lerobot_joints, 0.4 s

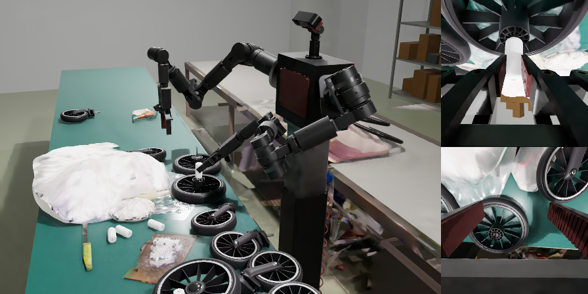R joints -69 61 126 -110 44 143 16, 442 -435 189, -1 1 -100, -1 -100 -1, 86. L joints 22 97 -3 -95 -11 87 84, 374 -110 121, 64 -39 -66, 52 85 0, 20. Camera 942 1674 897, -32 -88 -34, -94 34 0
{"right_j1.pos": -69.0, "right_j2.pos": 60.9, "right_j3.pos": 125.7, "right_j4.pos": -110.4, "right_j5.pos": 44.2, "right_j6.pos": 143.2, "right_j7.pos": 15.6, "right_grip.pos": 100, "left_j1.pos": 22.1, "left_j2.pos": 96.6, "left_j3.pos": -3.3, "left_j4.pos": -94.9, "left_j5.pos": -11.3, "left_j6.pos": 87.1, "left_j7.pos": 84.1, "left_grip.pos": 24}

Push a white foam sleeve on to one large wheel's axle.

{"right_j1.pos": -69.0, "right_j2.pos": 60.9, "right_j3.pos": 125.7, "right_j4.pos": -110.4, "right_j5.pos": 44.2, "right_j6.pos": 143.2, "right_j7.pos": 15.6, "right_grip.pos": 100, "left_j1.pos": 21.8, "left_j2.pos": 96.6, "left_j3.pos": -1.1, "left_j4.pos": -93.8, "left_j5.pos": -11.1, "left_j6.pos": 85.7, "left_j7.pos": 82.1, "left_grip.pos": 17}
